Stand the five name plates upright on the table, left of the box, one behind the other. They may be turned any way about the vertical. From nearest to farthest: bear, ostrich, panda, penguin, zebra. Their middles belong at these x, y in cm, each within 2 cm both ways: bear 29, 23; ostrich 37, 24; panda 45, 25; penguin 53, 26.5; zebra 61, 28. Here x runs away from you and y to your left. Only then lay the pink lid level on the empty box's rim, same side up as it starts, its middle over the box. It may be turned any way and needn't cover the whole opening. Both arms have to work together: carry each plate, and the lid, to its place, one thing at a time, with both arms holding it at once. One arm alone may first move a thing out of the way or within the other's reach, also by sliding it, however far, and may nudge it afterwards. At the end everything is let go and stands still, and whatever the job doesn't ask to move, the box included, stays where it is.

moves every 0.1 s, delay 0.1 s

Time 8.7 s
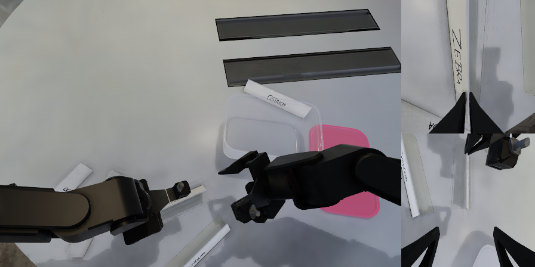C567 R515612266434575502462464585069e619569244 L473628253506600493539492408005e399549255

L496508509
L497510507
L498509506
L498507505
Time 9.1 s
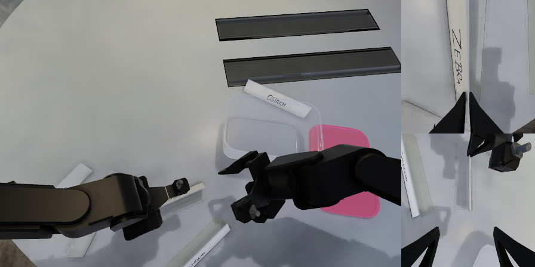C567 R515612266434575502462464585069e619569244 L473629255506600495539493408005e399549254

L498507504
L498507504
L498507504
L498507504
L499505502
L500502501
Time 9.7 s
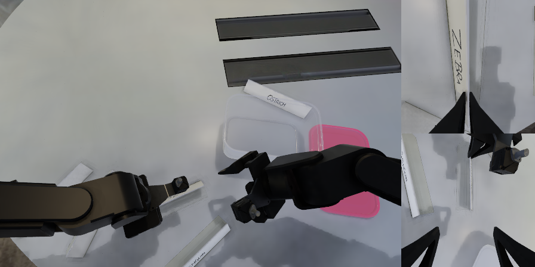C567 R515612266434575502462464585069e619569244 L472630256505600494540493409005e399549255

hold
hold
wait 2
L500500500500500501540
L500500500500500500540
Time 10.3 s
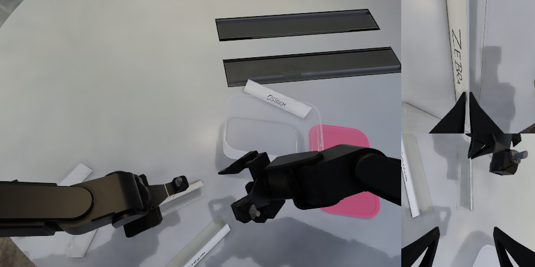C567 R515612266434575502462464585069e619569244 L472630256505600494541493409009e399550255

L501500500500500500540
L500500500500500500522
L500500500499500500509
hold
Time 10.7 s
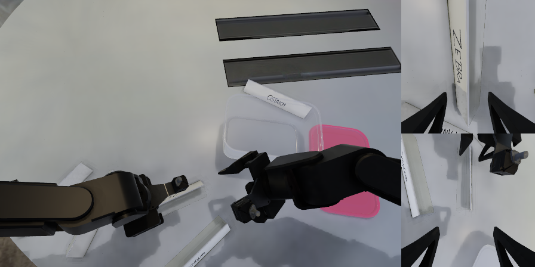C567 R515612266434575502462464585069e619569244 L472630256505600494541493409054e399550255

hold
hold
hold
R489503502501501497500 L498492497502500495500
R478505504503502494500 L494484494504499490500
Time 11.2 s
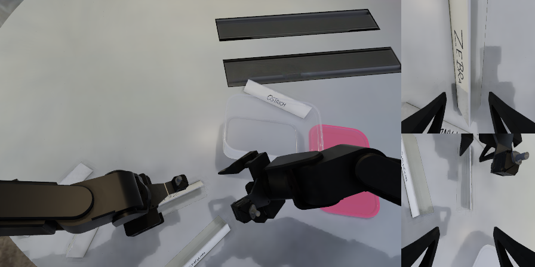C567 R515613266435576503462464585069e617569245 L472630257506600495541493409055e397550253

R468512501503500494500 L487484491506497487500
R469518502503501494500 L487487488508498485500
R476520503503501494500 L490492487506500487515
R481520501501501495500 L491495487504500489515
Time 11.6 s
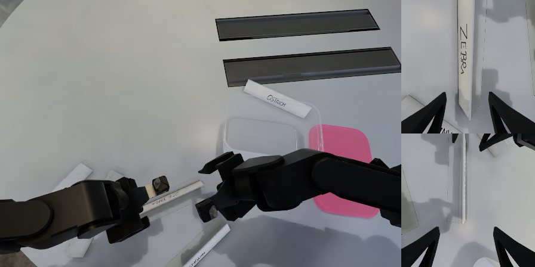C567 R503618267442581508461463584069e608571254 L468627255523597504544493410058e386550244

R492513503500502497500 L496498490502500494509
R499505504 L498498492
R502500505 L502498495
R503500505 L502498495
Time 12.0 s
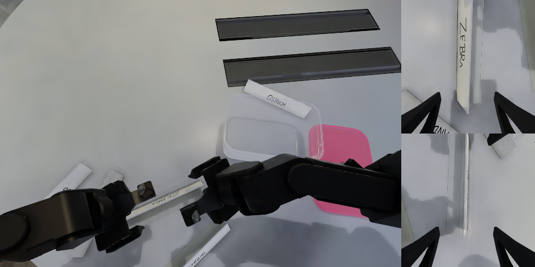C567 R499622266444583509460464584069e602574258 L466626254530595507544492411069e380552237

R503500505 L502498495
R503500505 L502498496
R502500504 L501499498
R501500502
hold
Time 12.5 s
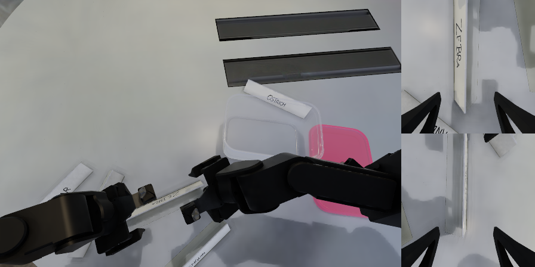C567 R499623267445583509460464585069e602574258 L466626253530595507543493410069e380552238

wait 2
R501510502 L501510499
R501519502 L501518499500501500500
R502520500 L501518496
R501519497498501500493 L500516500498500501493
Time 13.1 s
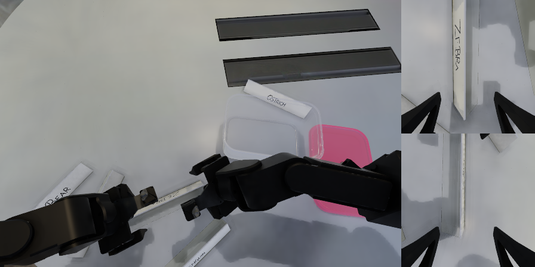C567 R500626269445583511461463584069e602575258 L467629252532594508542493409069e381554238

R501515500500501500493 L500515502499500501493
R501515498 L498516503499499501495
R501510498 L497511504e500511501
R500508499 L496509505e499510500
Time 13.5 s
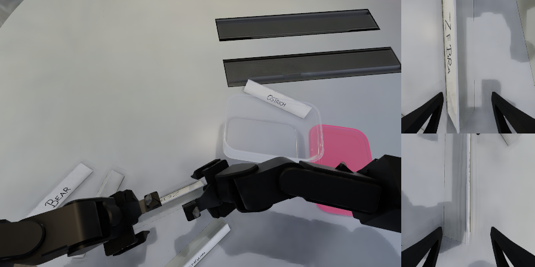C567 R500631268445583511461463585062e602579257 L468633251532594506540492409062e382557240

R500509499 L498509506
R500510498 L496508509
R500508497 L497508507
R500506498 L496507507
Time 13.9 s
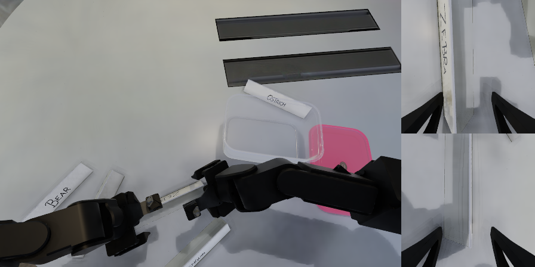C567 R500634269445583511462463585062e602580257 L468636250532595505540491409062e382559240

R500506498 L497506506
R500506498 L497506507
R499504498 L497505506
R499503498 L497504506
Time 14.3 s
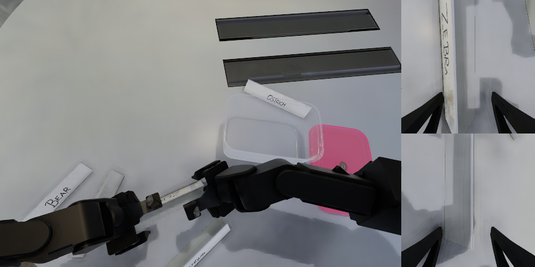C567 R500635269445583511462463585062e602581257 L468636251532594506540492409062e382560240

R499503498 L497504506
R500503498 L497504506
R500503498 L497503506500499501460
R500502498 L498502504500499501460
L499500502500499501460e499504499
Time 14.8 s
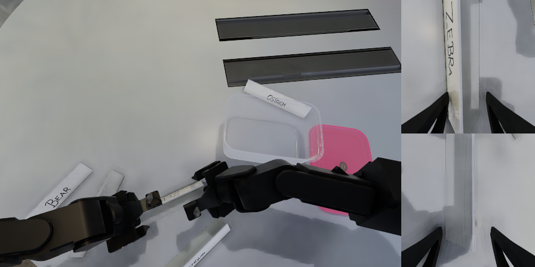C567 R500635269445583511462464585062e602581257 L468637252532595506541492409041e382560240

L500499500500500501467e498504498
L500500499500500500467
L500499500500500500467
hold
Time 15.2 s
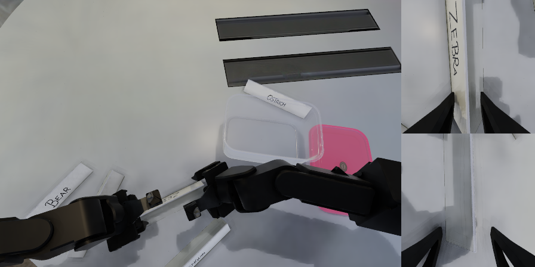C567 R500635268445583511462464585062e602581257 L467637252531595506541493409033e381561240

hold
L500496499
L500492499
L500487499
L501483499
L501485502
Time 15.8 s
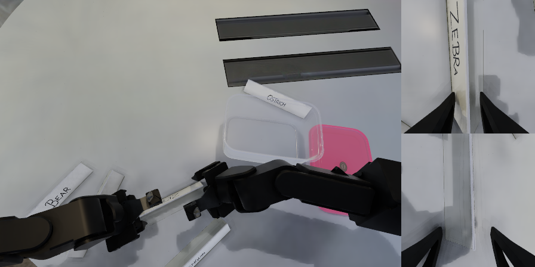C567 R500635268445583511462464585062e602581257 L467636252530595505542491410029e381561240

L501489500502501498474
L500494498501501499479
L500494498501500499479
L501494498501500499480
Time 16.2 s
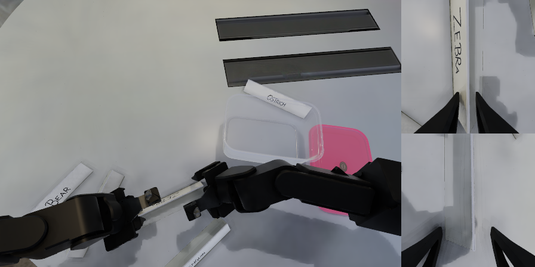C567 R500635268445583511462464585062e602581257 L467634253530595506542492410021e381560239

L501494498
L501495499
L501497500500500499482
L500498500500500500484
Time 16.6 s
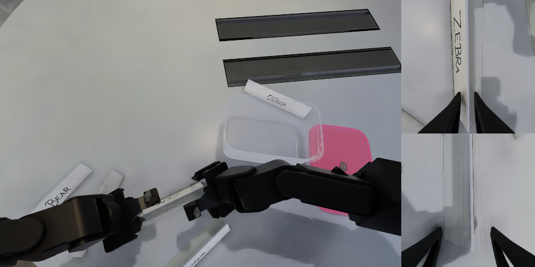C567 R500635268445583511462464585062e602581257 L467633252530595506542492410017e381559239

L500499501500500500484
L501499500500500500485
hold
hold
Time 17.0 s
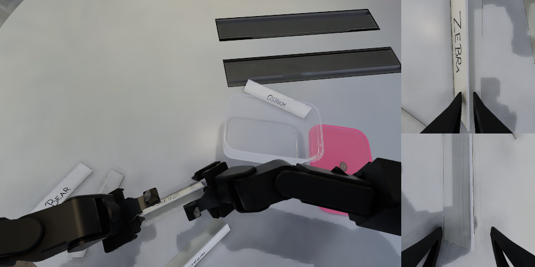C567 R500635268445583511462464585062e602581257 L467633252531595506542492410014e381559239

L500498500
L500496500
L500495500
L500495500501500500489
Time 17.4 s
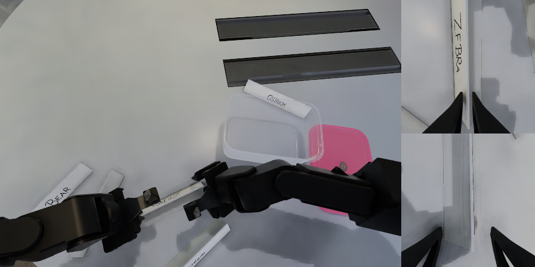C567 R500635268445583511462464585062e602581257 L467632252531595506542492410011e381558239

L500495499500500500491
L499494500500500500493
L499494501501500500495
L499493501501500500495
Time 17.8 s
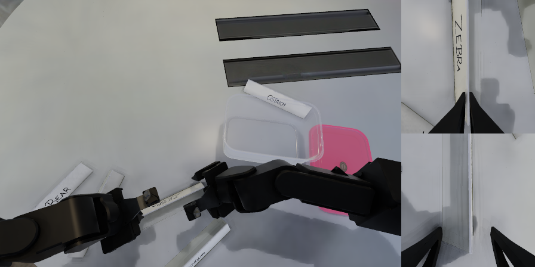C567 R500635268445583511462464585062e602581257 L467630252531595506542492410005e380557238

L500496499500500500495
L500498500
hold
hold
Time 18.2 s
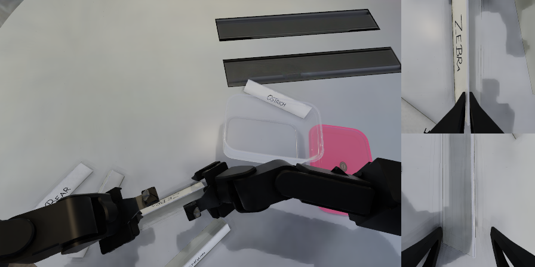C567 R500635268445583511462464585062e602581257 L467629252531595506542493409005e380556238

R500500499 L499498500
R500500498 L499496500
R501500498 L500494501
R501500497 L500493501
R501499497 L500494500
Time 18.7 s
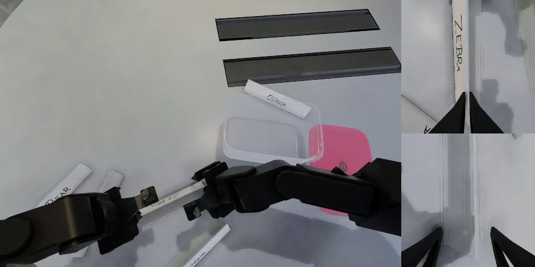C567 R500636268445583511462464585062e602582257 L467627252531595506542492410005e380556238

R502499496 L500495500
R502500498 L500498500
R502500499
R502500499
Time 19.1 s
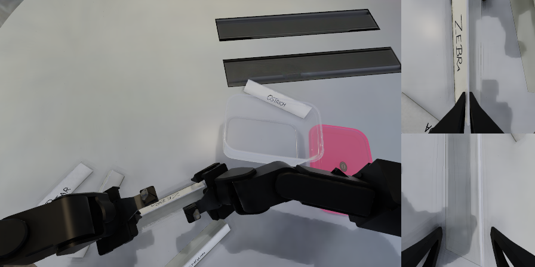C567 R500635267445583510462464585062e602582256 L467626252531595506542492409005e380555237

R502500499
R502500500500500500460
R501500500500500500460
R501500500500500500460
R500500500500500500461
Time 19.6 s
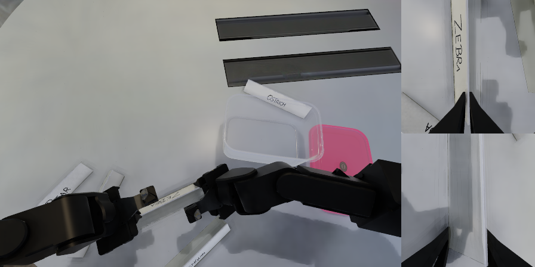C567 R501635267445583510462464585040e602582256 L467626252531595506542492410005e380555237

R500500500500500500461
R500500500500500500461
R500499500 L500500500500500500540
L500500500500500500540
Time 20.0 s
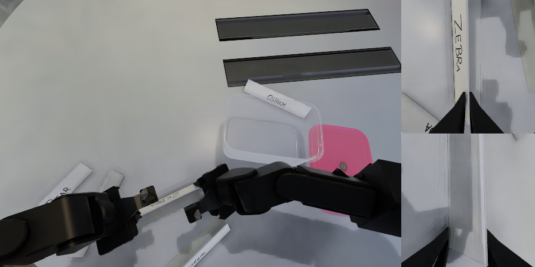C567 R501635267445583510462464585040e602582256 L467626252531595506542492410009e380555237

R500494500 L500500500506500502540
R500489500 L500500499511500505529
R499483500 L503501491511502506516
R499479503 L506502488511503506507
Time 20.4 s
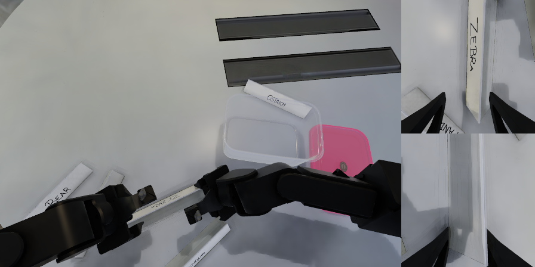C567 R501635266446583509462466586040e603581256 L466625255526594520545506411059e381555238

R499478505 L506503487509503506500
R499480505 L505505487507504505500
R498483505 L504505489505503504500e512515513
R498486504 L502506489500502502500e505516506
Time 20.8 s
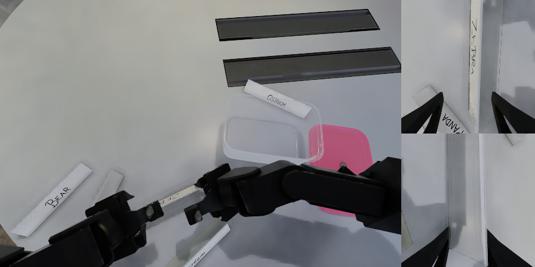C567 R501631266446584509461466586040e603578257 L466623255518591536543526414062e386556245

R498486504 L504508489500502501500
R498485504 L503503496505501503500
R498483504 L505506491504502504500
R498483503 L504508490503502503500e513518512
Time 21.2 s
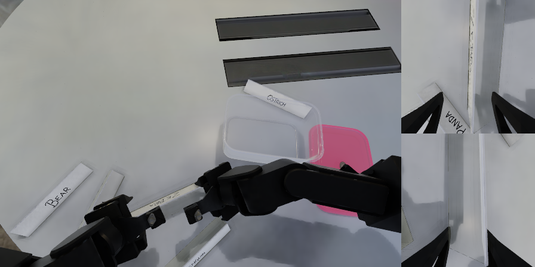C567 R502629266447584509462466586040e603577257 L467623255515589544543534416062e388559247

R497486503 L503508490e505516505
R498489503 L502508492497501500500
R498491503 L501505495
R498491503 L501505495
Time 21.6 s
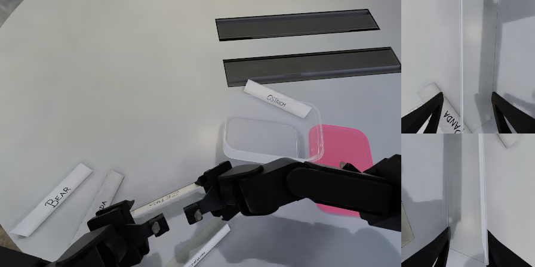C567 R501627266446584510462466586040e603576257 L467624253513588546541537417062e391563250

R498491503 L501505495
R498491503 L501503497
R498493503 L501502498
R499497501 L501501498
L501501499
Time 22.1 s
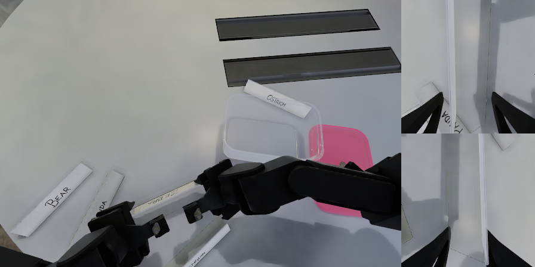C567 R501625267446583511462464585040e603575257 L467625252513588545541536416062e391563250

hold
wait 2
R499498500 L500499500499500500460
L500499500499500500460
R500498501 L500497502501500500460
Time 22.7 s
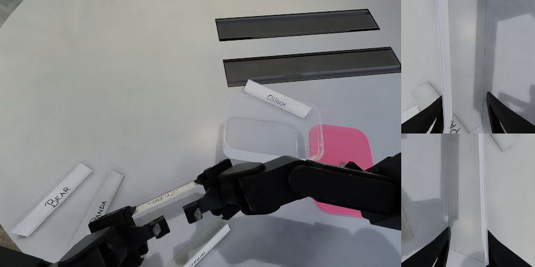C567 R501625267446583510462465585040e603575257 L467626251513590543540534415045e391564250

R500498501 L500496502501500500461
R496494508 L497493510501501500461
R493491514500502501490 L493490517501502500461
R487490528501505501490 L484488535504502500490
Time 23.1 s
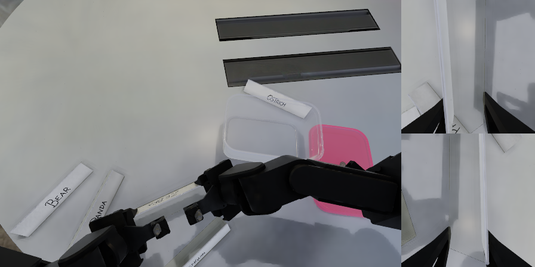C567 R501624267446584509461465585040e603574257 L467625252514590541538533414040e389562248

R482494535501507500490 L479491543503503500490e467478463
R476496544502508500490 L472493553503503500490e471481463
R475498548501509500490 L471495558503503500490
R475498552501509500490 L470495563503503501490
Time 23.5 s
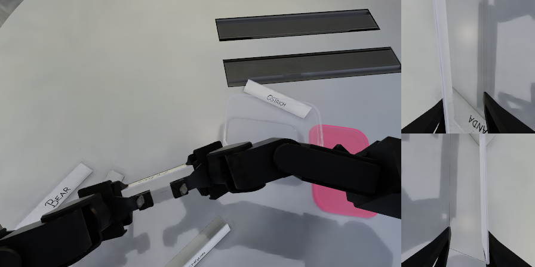C567 R495622279446583514468465588040e596573262 L459624266519590541530534411040e379554236

R476499552501510501490 L471495563502504501490
R477499553501510501490 L472495564502504501490
R479499553501510501490 L474495565502504500490
R484498556502511500490 L480494567503504500490
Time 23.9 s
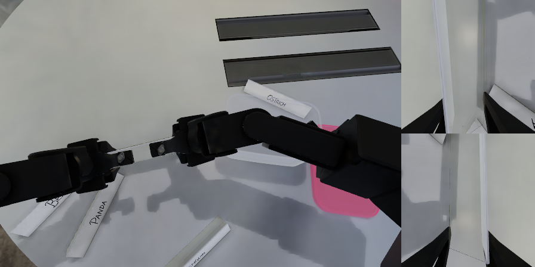C567 R486622296448583519477465591040e584572267 L449624287523589539520534408040e378549233

R488498557502511500490 L483494569503505500490
R492498557502511500490 L488494569502506500490
R495499557501511500490 L491493569502505501490
R500499557501511499490 L496493568502505501490
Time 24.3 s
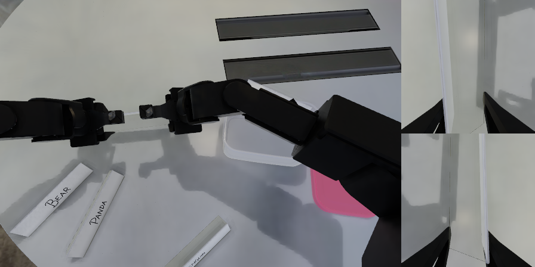C567 R481622315450583526488463592040e574569271 L444624311528589537510536407040e386547242

R502499556502511499490 L499494568503505500490
R506501555501511499490 L503495567502506500490
R508504554500511499490 L506498565501506500490
R509511551501511499490 L506505560501504500490e567514539
